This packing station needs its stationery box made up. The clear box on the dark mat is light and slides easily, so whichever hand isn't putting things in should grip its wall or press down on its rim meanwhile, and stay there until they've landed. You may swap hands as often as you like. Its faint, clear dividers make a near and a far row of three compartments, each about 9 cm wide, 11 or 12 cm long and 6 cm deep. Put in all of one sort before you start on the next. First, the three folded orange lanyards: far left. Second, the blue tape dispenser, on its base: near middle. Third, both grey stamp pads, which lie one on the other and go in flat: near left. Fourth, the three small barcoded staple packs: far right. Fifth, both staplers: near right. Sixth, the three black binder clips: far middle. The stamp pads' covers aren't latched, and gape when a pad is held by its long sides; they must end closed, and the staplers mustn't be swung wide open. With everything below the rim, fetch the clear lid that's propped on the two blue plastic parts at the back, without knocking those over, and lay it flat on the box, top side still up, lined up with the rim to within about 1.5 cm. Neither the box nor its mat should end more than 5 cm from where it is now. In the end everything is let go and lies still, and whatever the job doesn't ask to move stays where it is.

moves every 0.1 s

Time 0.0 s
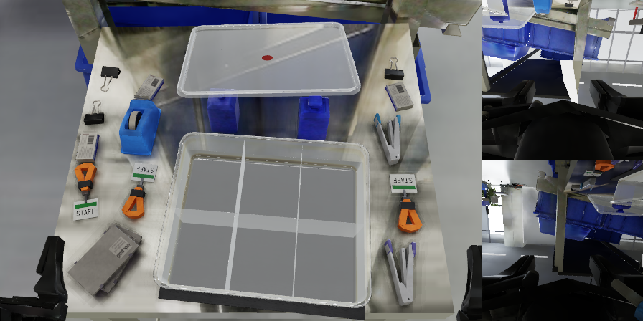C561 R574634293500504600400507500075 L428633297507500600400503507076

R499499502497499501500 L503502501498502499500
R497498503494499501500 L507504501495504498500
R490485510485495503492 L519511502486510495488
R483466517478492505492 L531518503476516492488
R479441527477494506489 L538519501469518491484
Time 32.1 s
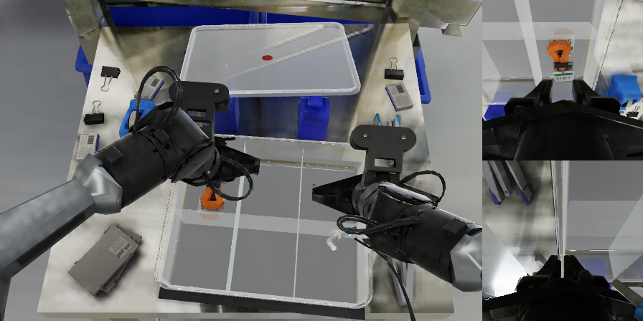C561 R540660325506582556401500511003 L482654330503593536401498511027

L488491507
L470491523499499499500
L454491538
L443492548499498499500
L439495552
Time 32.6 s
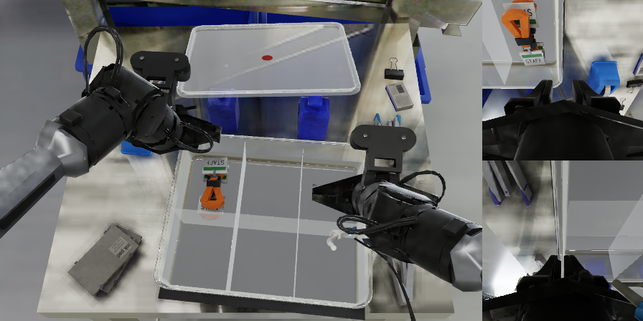C561 R540660325506582556401500511003 L466652344502594535400498509027

L442496550499499499512
L445495548499500499512
L461495534499500498523
L476494521500501498517
L491499509500501498524
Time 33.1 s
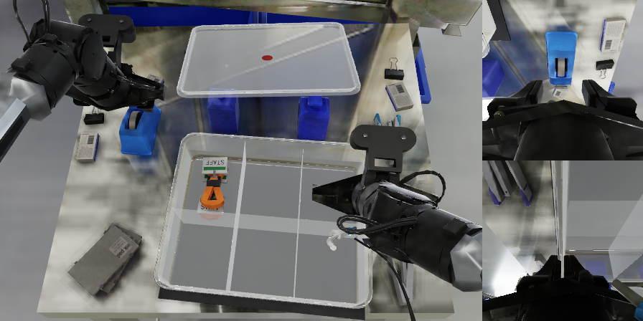C561 R540660325506582556401500511003 L447654360500594533400497509058

L500504503501500497517
L503503501501500497509
L504500502502500497500
L504497502502500497500
L504495502502499497500
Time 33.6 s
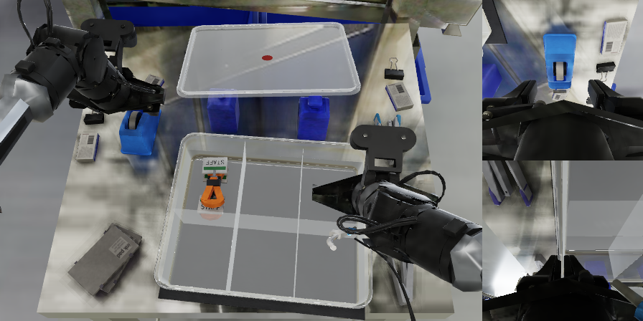C561 R540660325506582556401500511003 L447656360500595533400497510071

L504494501502499497500
L503494501502499497500
L503494501502499497500
L503494501
L502494501
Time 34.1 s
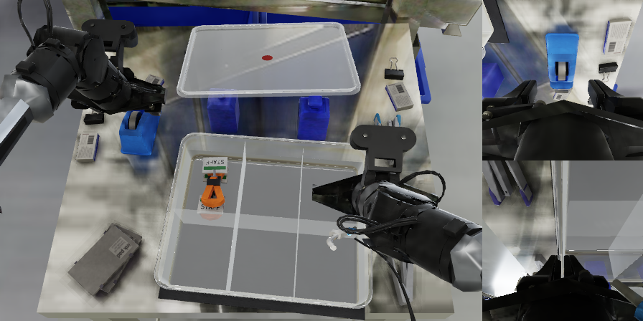C561 R540660325506582556401500511003 L448657361502594533400499509071

L501494501
L500495500
L500495500
L499497501
hold
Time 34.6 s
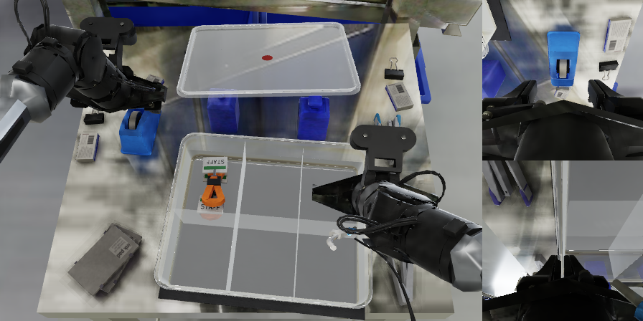C561 R540660325506582556401500511003 L448655361503594534400500509071

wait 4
L500505501
L500510501
L500521501
L500531500
L500531500
L500528500
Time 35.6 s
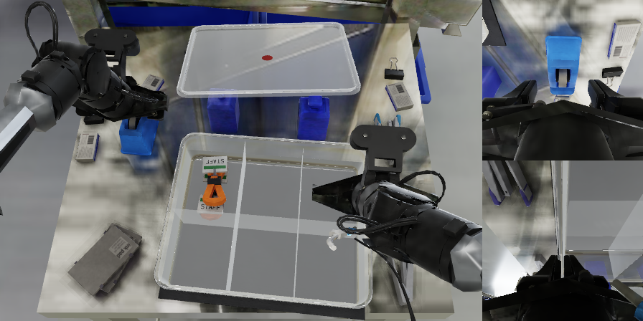C561 R540660325506582556401500511003 L448662361503594535400500509071

L499519500
L499513500
L499509499
L499508499
L499508498
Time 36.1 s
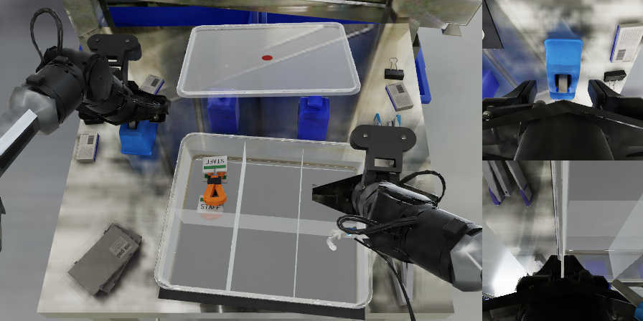C561 R540660325506582556401500511003 L448664361503593536400500509071

L499508498
L499507499
L500505499
L500502500
hold
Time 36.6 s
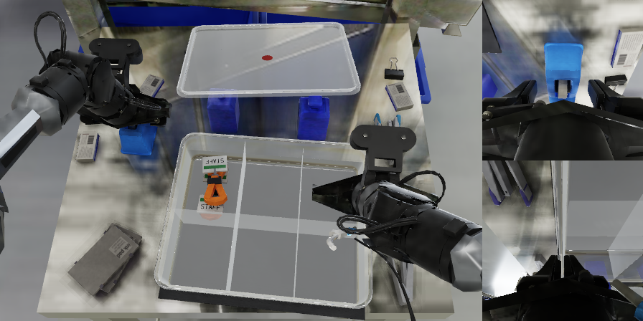C561 R540660325506582556401500511003 L448666361503594534400500509071

L500500500499501501460
L500499500499501501460
L500499500500501500475
L500498500500501500488
L500498500500500500488
L500498500500500500488
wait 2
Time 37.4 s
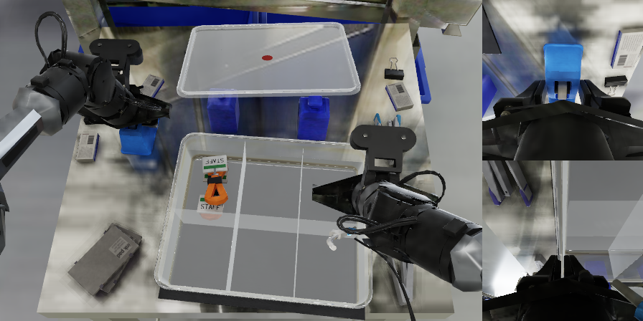C561 R540660325506582556401500511003 L448666361503594534400500509044

hold
L500490500
L500481500
L501459499
L501439499
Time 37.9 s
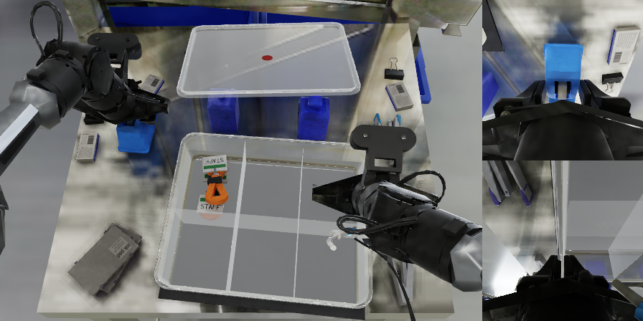C561 R540660325506582556401500511003 L448661360502595531400499509044

L513440486
L526449473503501499490
L542471457
L552487446
L555496441501500499490
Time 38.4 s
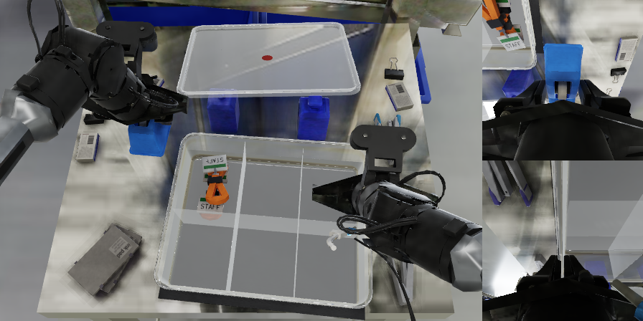C561 R540660325506582556401500511003 L461646346503595532401500510044

L555499441
L554498443503499498490
L554498445503499498490
L554498445503500498490
L553499445
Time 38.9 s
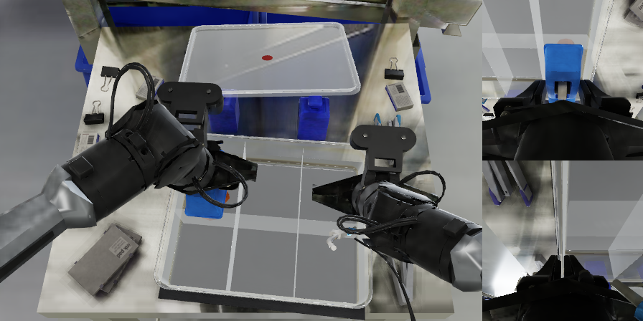C561 R540660325506582556401500511003 L484645320506594533401502511044

L551501444
L548502444501499501490
L536503457
L526505471
L512507487502498502490
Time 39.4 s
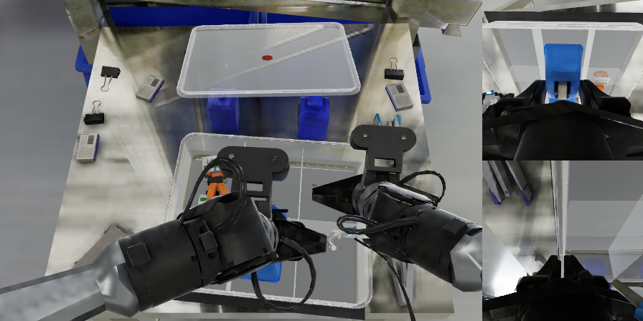C561 R540660325506582556401500511003 L501645299509594533401505511044

L502506497502498503490
L498505502502499504490
L497505503502500504490
L497505503502500504490
L497505503502500504490
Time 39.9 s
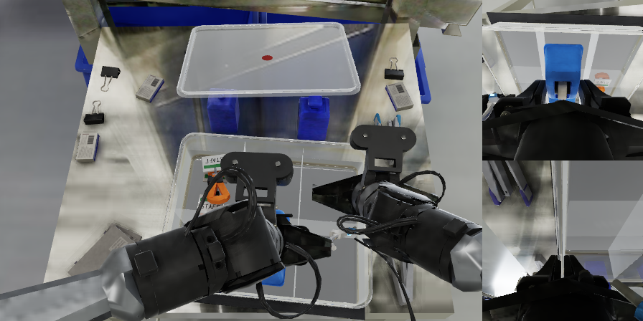C561 R540660325506582556401500511003 L502645299508594534401505510044

L497504503501500503490
L497503502
L498502501
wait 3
L499505499
L499509499500500501490
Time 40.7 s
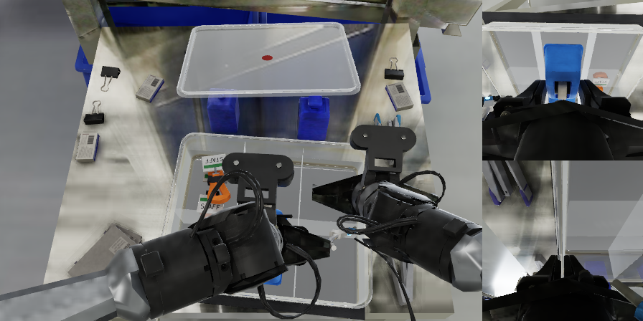C561 R540660325506582556401500511003 L501646299506593535401502510044

L500520500499500502490
L502528500499501502490
L504533501
L504534501499501500490
L505530502
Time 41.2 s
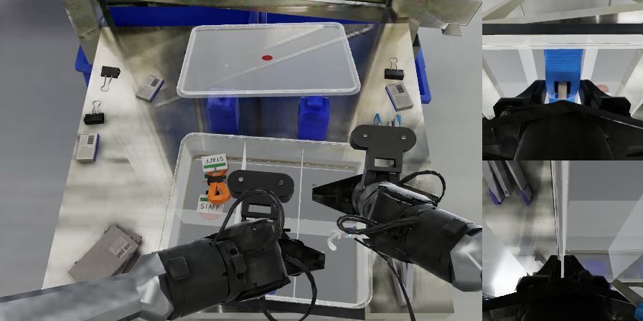C561 R540660325506582556401500511003 L500658299501594533401498511044

L505526502
L504517502
L503510502
L502504501
L502501501
